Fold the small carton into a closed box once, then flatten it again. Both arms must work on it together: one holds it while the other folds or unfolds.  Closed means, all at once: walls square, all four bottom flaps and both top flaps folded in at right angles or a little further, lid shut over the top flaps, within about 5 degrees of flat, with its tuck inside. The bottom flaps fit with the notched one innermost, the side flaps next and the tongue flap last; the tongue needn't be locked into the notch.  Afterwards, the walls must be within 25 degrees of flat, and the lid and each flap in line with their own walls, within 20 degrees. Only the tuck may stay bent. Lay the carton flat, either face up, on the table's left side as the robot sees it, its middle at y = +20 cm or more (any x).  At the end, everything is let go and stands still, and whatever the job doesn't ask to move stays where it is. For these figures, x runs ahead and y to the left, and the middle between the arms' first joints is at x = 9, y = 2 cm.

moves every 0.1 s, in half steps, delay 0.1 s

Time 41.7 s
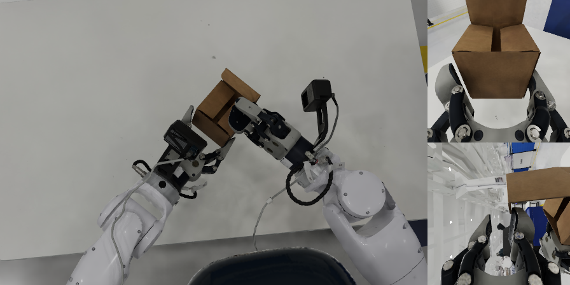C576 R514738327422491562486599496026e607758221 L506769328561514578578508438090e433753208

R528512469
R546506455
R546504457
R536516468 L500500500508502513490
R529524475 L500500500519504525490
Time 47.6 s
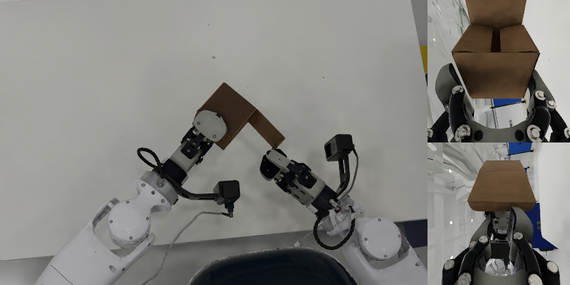C576 R530771312423491563484599495022e613755205 L506769327561514578485599494090e420741219

R549510512
R546510538
R543508556
R537506557
R507502555
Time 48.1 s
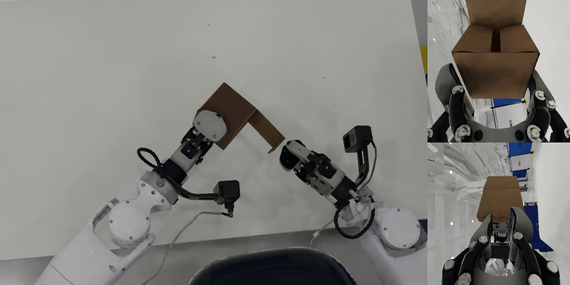C576 R541774320423492563485599494022e615755208 L506769327561514578485599494090e420741219

R481496554
R462492513
R459490475
R451492458
R450494464
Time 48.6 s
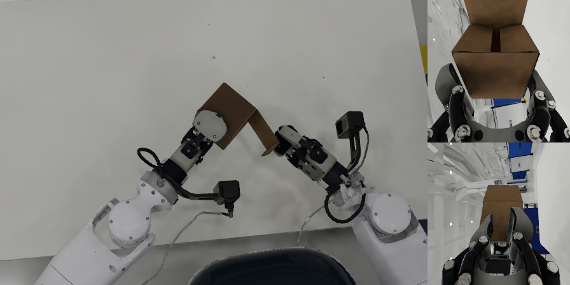C576 R533772322424492564485599495022e611757213 L506769327561514578485599494090e420741219

R466496478
R472496484
R473498487
R471496486
R479498489
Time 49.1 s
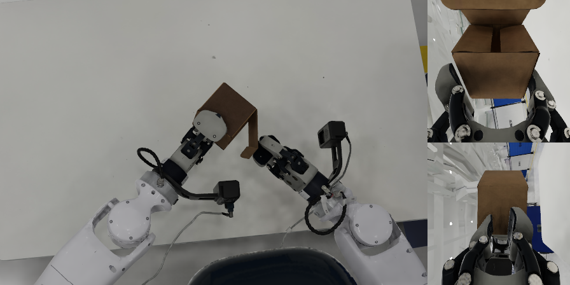C576 R525771318423492564485599495022e609758210 L506769327561514578485599494090e420741219

R483498494
R485498494
R484498496
R484496498
R484496498
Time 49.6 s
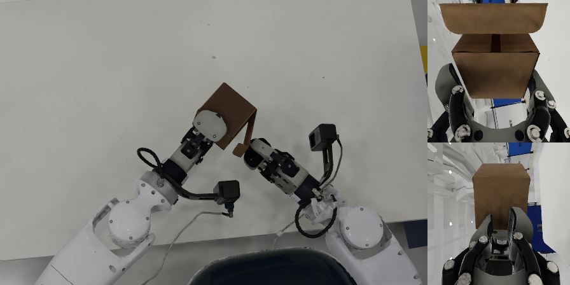C576 R521770317423492564485599495022e607758209 L506769327561514578485599494090e420741219

R488496497
R494498497
hold
hold
hold
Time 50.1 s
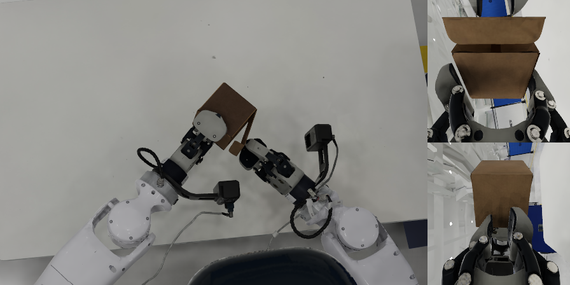C576 R520770317423492564485599495022e606759210 L506769327561514578485599494090e420741219

R494500503
R487498506
R487498506
R489498507
R491500509
R491500509
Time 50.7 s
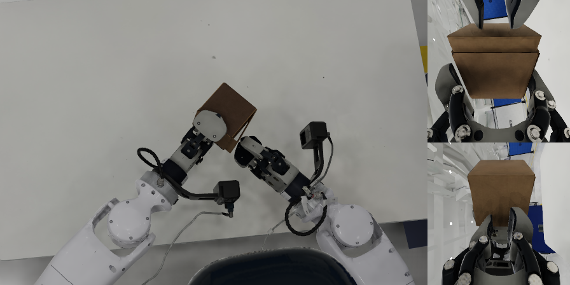C576 R517770318423491564485599495022e604759211 L506769327561514578485599494090e420741219

R491500507
R496500503
hold
hold
hold
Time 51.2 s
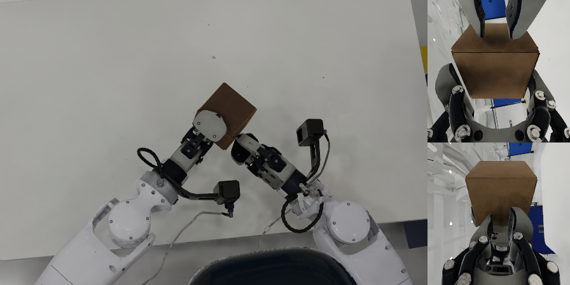C576 R516770319423491564485599495022e603760212 L506769327561514578485599494090e420741219

R499498494500500498517
R499498488500502498517
R498500488502502496530
R495502491505500495521
R495498495507500495531
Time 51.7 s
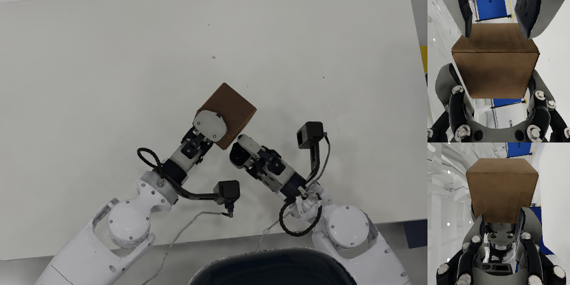C576 R515769318424492564487599497054e603759211 L506769327561514578485599494090e420741219

R495498495507500495522
R494498497507500495532
R494498497509500495522
R489496505504500497512
R482498512
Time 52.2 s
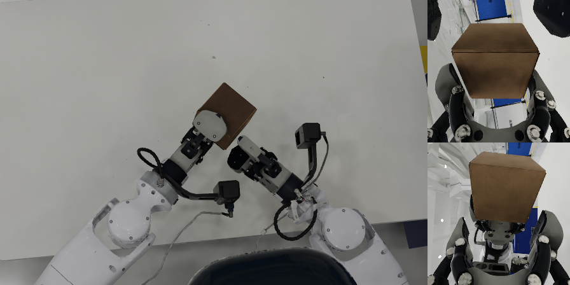C576 R514769318424492564492600502094e603760212 L506769327561514578485599494090e420741219

R480494518
R480496518
R489498511502500500494
R496500501500500500494
R498500500500500500488
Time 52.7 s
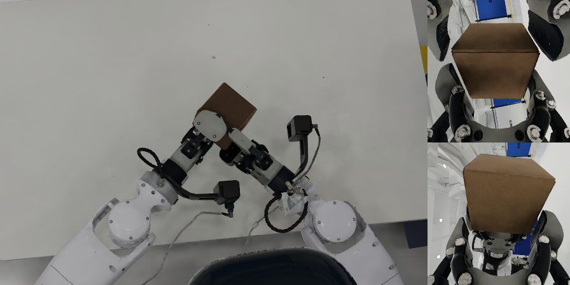C576 R510769321424492564492600502090e600760215 L506769327561514578485599494090e420741219

R498498500500500500488
R498498498500500500488
R498498498500500500488
R500498498502500500494
R498498498502500500494
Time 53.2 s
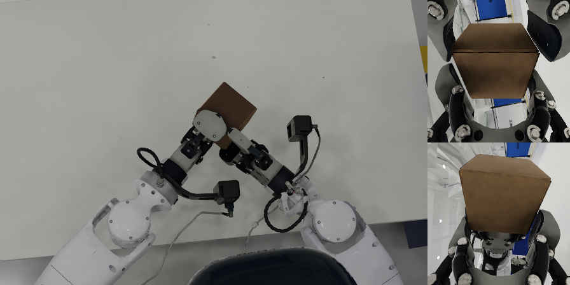C576 R510769321424493564492600502086e601760215 L506768327561514578485599494090e420741219

R500500498500496500494
R502500496502492500504
R503500494502492500500
R503500494502492500500
R503500494502490502500
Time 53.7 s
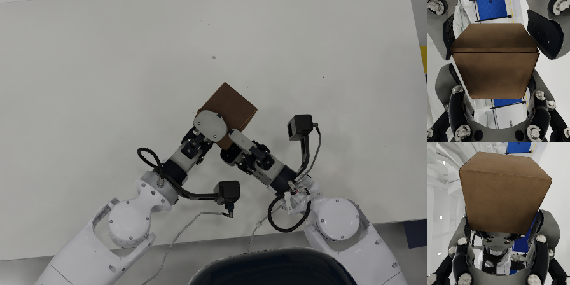C576 R511769320421492561492600503086e602760216 L507768327561514578485599494090e420741219

R504500497502490502500
R504498497502492500500
R504498497502492500500
R505498495502490500500
R507500495502486500500
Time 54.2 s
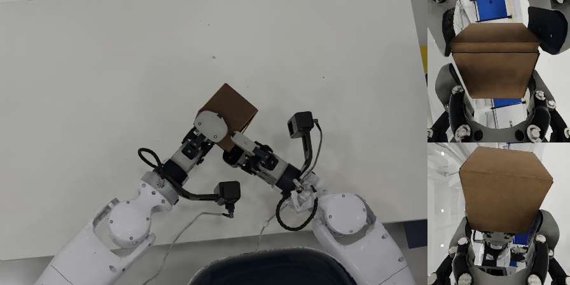C576 R512769319416491554491600503084e604759219 L507768327561514578485599494090e420741219

R509500493504482500500
R511500493504480500504
R513500494504476500500
R513500494504474500500
R511500495504480500500
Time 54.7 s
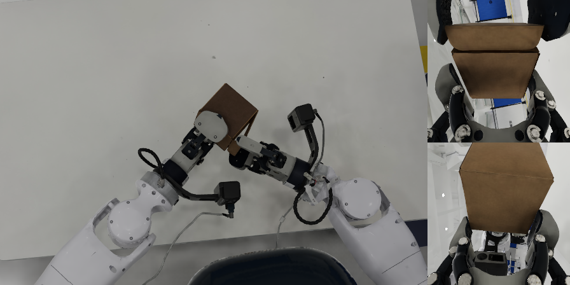C576 R514769316408488536489599504084e607758225 L507769327561514578485599494090e420741219

R512500498504482502500
R515500496504478502500
R515500496504476500500
R508500499502488500500
R504500502
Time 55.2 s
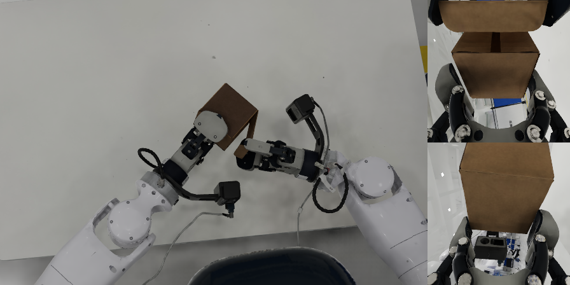C576 R517769314403487520487599505084e608756232 L507769327561514578485599494090e420741219

R504500502
R504500502
R504500502
R504500502
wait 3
R502498502500500500506
R500498502
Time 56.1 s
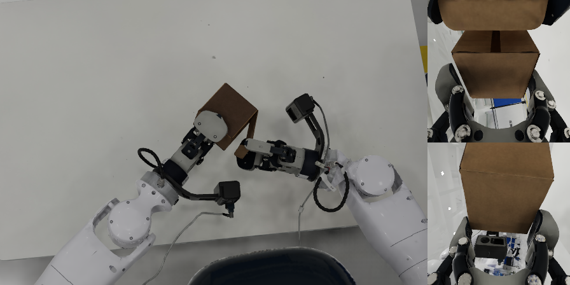C576 R517769314403486520487599505084e609756233 L507769327561514578485599494090e420741219

R500498502500500500514
R498498502500502500510
R496498487492512501514
R492502471484522502508 L506496497
R491506457481524504513 L504496497
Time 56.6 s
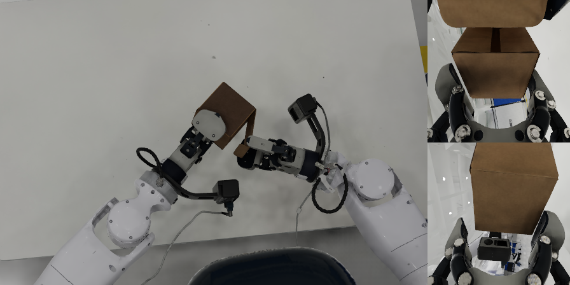C576 R516769314406487530487599501100e609757228 L506769328560514578485599494090e420741219

R492504455481524504509 L504498497
R484530470486528502512 L504500497
R476558481492530501508 L502500498
R477552487492520499505
R467534510492522499500
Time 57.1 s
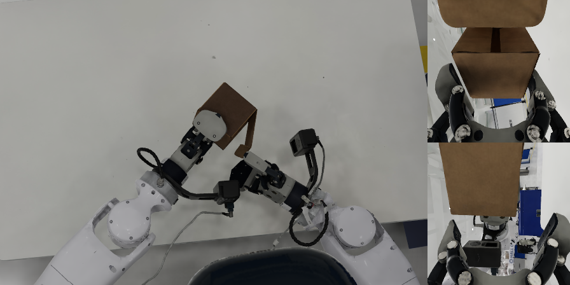C576 R513776309416490553485599495114e605759213 L506769327561514578485599494090e420741219

R453520536494530499500
R457510523496520501500
R500504504498506502500
R536510498
R553514496
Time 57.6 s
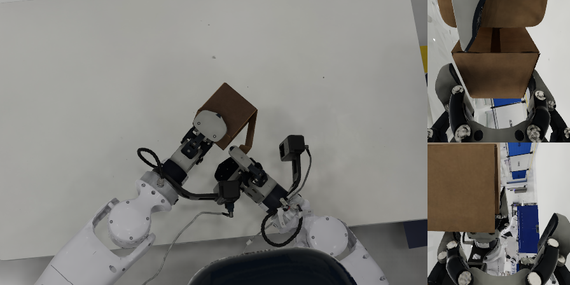C576 R511779314424492564485599495114e599760210 L507769327561514578485599494090e420741219

R553512495
R550510500
R550510506
R548512516
R548514522
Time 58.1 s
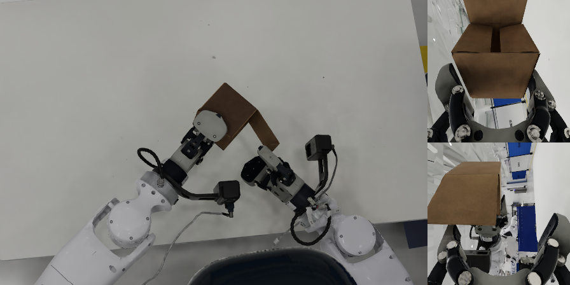C576 R524782316424492564485599495114e605759210 L507769327561514578485599494090e420741219

R501510506 L500500500498498498490
R461506491
R454502482 L500500502498498498490
R466500500 L500498502491498489490
R468500514 L498498502488496482490
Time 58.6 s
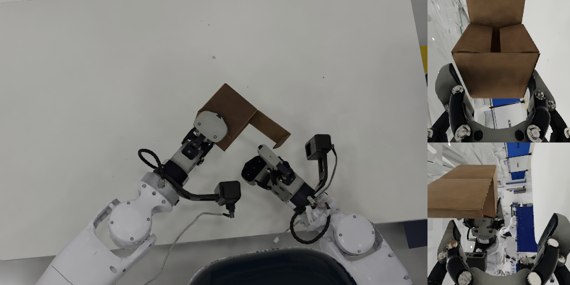C576 R521783316424492565485599495114e604759211 L507769327561514578489599491090e420741219

R468498516 L498500502488496484490
R479498507 L500500500493498491490
R483500504 L500498500495498493490
R483502506 L500500500493498491490
R481500508 L500500500493500491490
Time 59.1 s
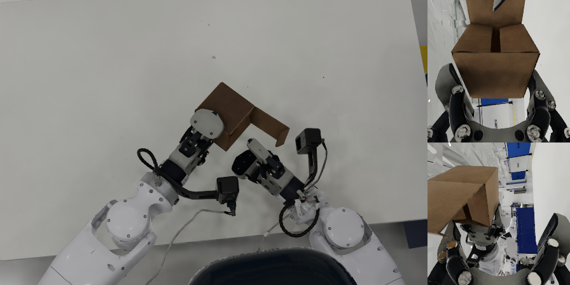C576 R516783319424492565485599495114e600760214 L507769327560514578499599483090e421742218

R481500506 L500500500495500491490
R481502506 L498500502495498493490
R481502506 L500500502493498493490
R485500504 L500498502495498493490
R492500499
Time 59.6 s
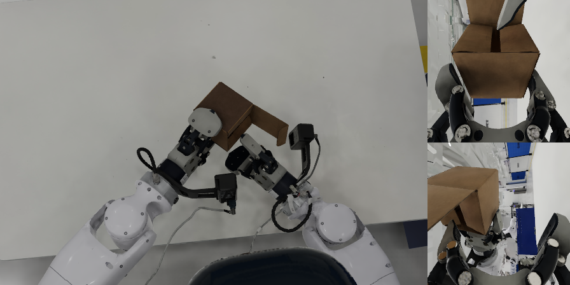C576 R513783321424492565485599495114e598761216 L506769327561514578505598478090e421743218

R494502497
R494502497
R494502497
R494500497
hold
hold
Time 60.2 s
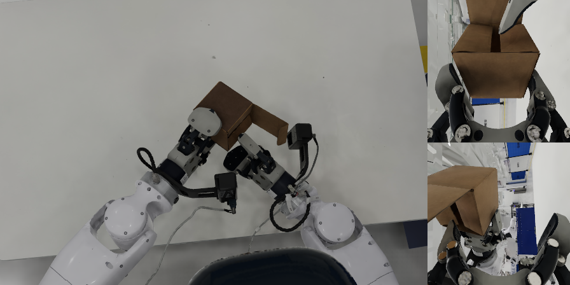C576 R513783321424492565485599495114e597761217 L506769327561514578506597478090e422743217

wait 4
R498498502
R489496509
R482494514
R482494518
R482496518
R488494513
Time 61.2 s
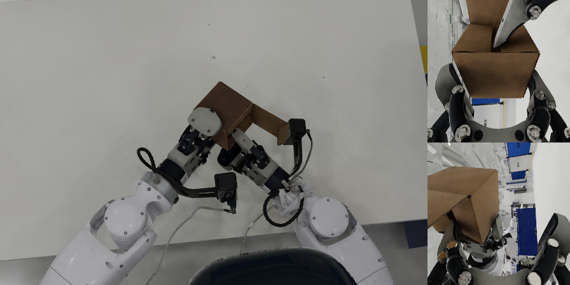C576 R509782324424492565485599495114e595761218 L506769327561514578506597478090e422743217

R495490505
R508492497
R515494490
R522494485 L500504500
R524490485 L500504500
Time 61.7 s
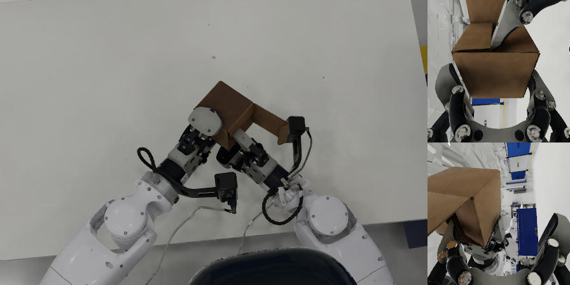C576 R510780323424492565485599494114e596761218 L507768327561513578506597479090e422743217

R524482485 L498504500
R524476487
R519472490
R515470496
R511490495502502500491 L500502498509502511490
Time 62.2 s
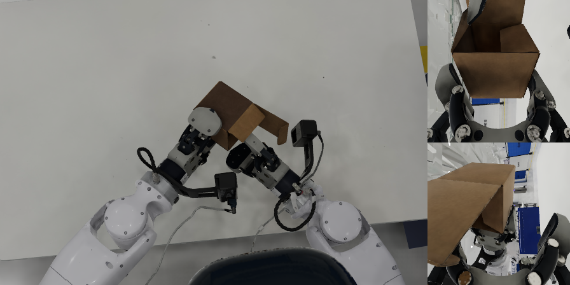C576 R514774320424492564485599494114e601760214 L507769328561514578506597478090e421743218

R511510493502502500491 L500500500517504522490
R509526489498500500483 L498498502521504525490
R509524489498500500488 L498496504521504525490
R509524491498500500483 L498500502519504527490
R509524491498500500488 L498498502519504527490
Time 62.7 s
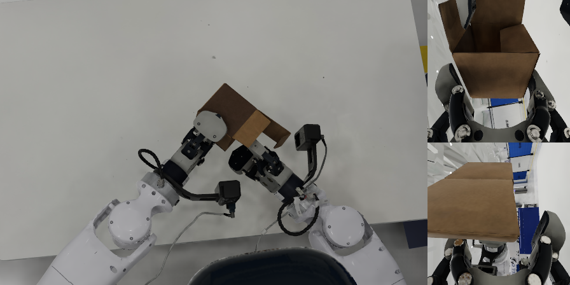C576 R516777318424491565485599495092e601760212 L507769327561514578483598495090e420741219

R507522495498500502481 L500496500521504525490
R502520496498500502486 L500496500521506525490
R496514501498500500478 L500496502519506525490
R491506507498498500484 L496496503519504525490
R493502507500500500491 L498498502512502516490
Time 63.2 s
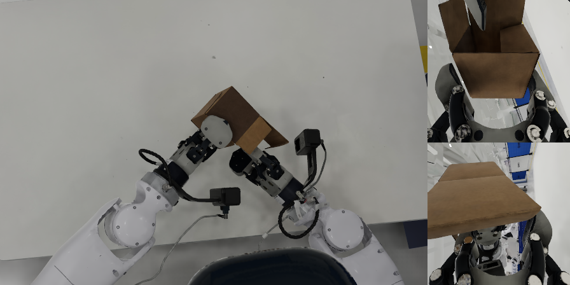C576 R516781318424492565485599494061e601760212 L507769327561514578462591514090e419739221

R493502507500500502484 L498498502512502516490
R489504507500500502485 L500496502517504522490
R493502505500500500490 L500496502512502516490e487476521
L500496502505500505490e490480517
L500496500
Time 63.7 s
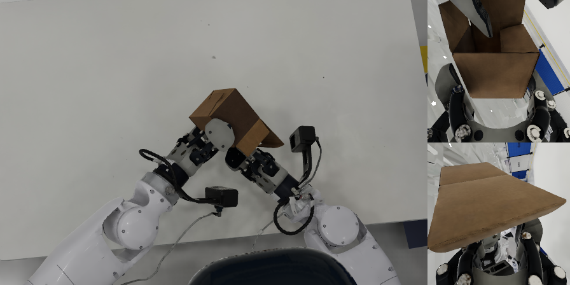C576 R514781319424492565484599494046e599761214 L507769327560514578451584523090e417736223

hold
L498496502
L498496502
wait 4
R496502501
R493502505
R487498510
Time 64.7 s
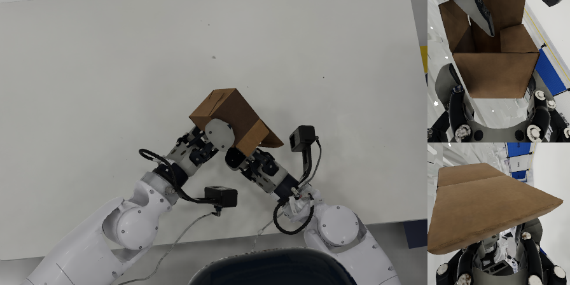C576 R514781320424492565484599494045e598761215 L507769327561514578451584523090e417735224

R482494514 Le494484515
R480492516 Le492480517
R480492518
R484500512
R489506507
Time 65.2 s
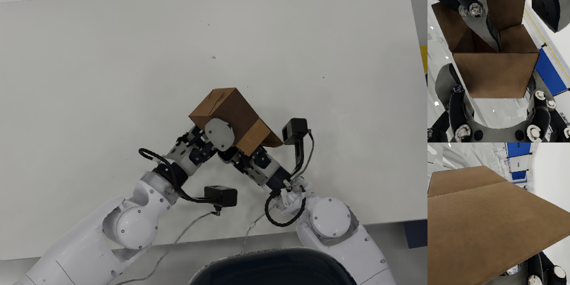C576 R510780323424492565484599494045e596761217 L506769328560513579451584523090e416733226

R500512496 L502502498
R507516489 L504500497e496482518
R512522483 L504498499e494480517
R512526483
R512536483 L498494504
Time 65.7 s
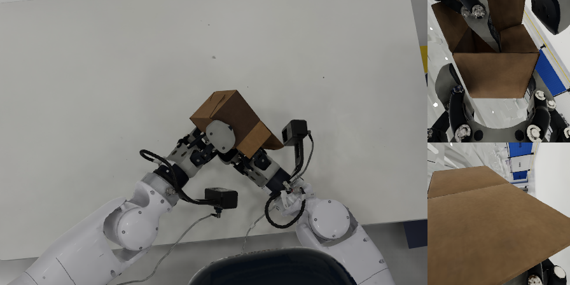C576 R511782322424490565483599496045e596761218 L507770327561514578451584523090e416731228

R510546483 L498494504
R504554486494500499500 L500494504
R497558490494500499500 L506492501
R515540474 L509498495e496486514
R541514461 L498510498e496484514
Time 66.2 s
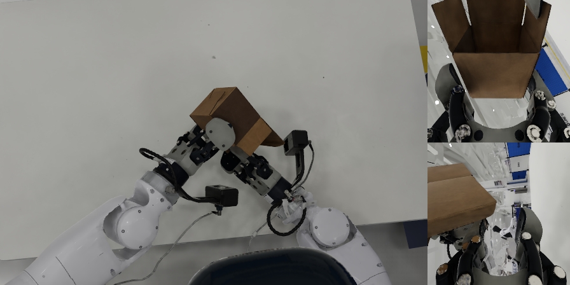C576 R512791319424491564483598494046e596761216 L507768327561513578452585524090e415731228

R538512466 L496508500
R537488474 L494506501489498491490
R541460477 L496506500482496480490
R552452474 L496502500481494475490
R550454472 L498502500481494475490
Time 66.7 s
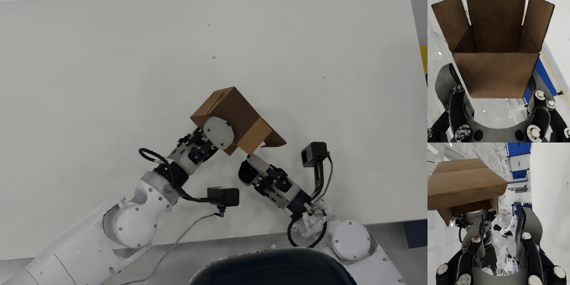C576 R523785312424491564483598494045e604759209 L507769327561514578461591514090e415730229

R531474482 L500500500490498487490
R526478483500500498500 L502500500490498487490
R530474484 L500500500488496484490
R532472484 L500500500488496484490
R520486488 L502500498493498491490
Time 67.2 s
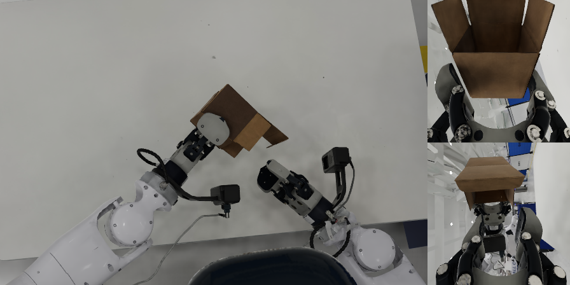C576 R531777307424491564484599495045e613755202 L506769327560514578475597502090e415731227

R515490490 L502500500495500493490
R517488492 L504500500493500491490
R517488492 L502502502493498491490
R515490492 L502502500495498493490
R511492493 L502502500497498496490
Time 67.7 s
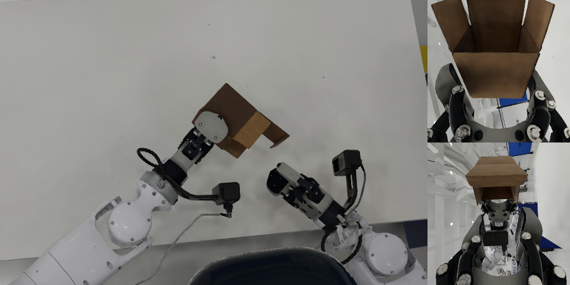C576 R534774306424491564484599495045e616752200 L506769327561514578481598498090e416732227

R511492493 L502500500497498496490
R511492493 L502500498495498493490
R513492494 L502500498495500493490
R509496495
R504500497
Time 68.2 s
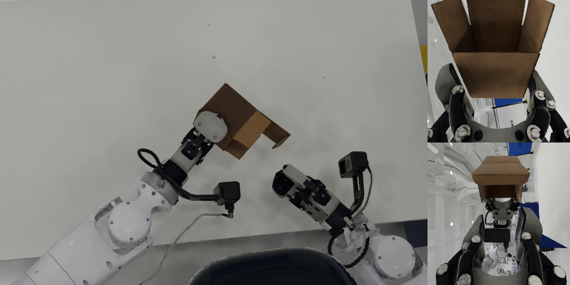C576 R537772305424492564484599495045e618751198 L507768327561513578485599495090e416732227

hold
hold
hold
hold
hold
